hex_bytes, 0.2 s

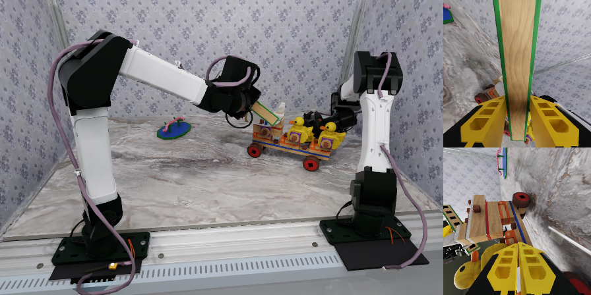R 260 432 824, -94 34 -7, 34 94 2, 0. L 74 282 775, 28 30 91, 57 -82 9, 31. Camera 510, 0 50 87, 100 0 0

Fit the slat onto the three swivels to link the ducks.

8067F07FD80B80D7F8FFF56683B6CB6C2762606FFF
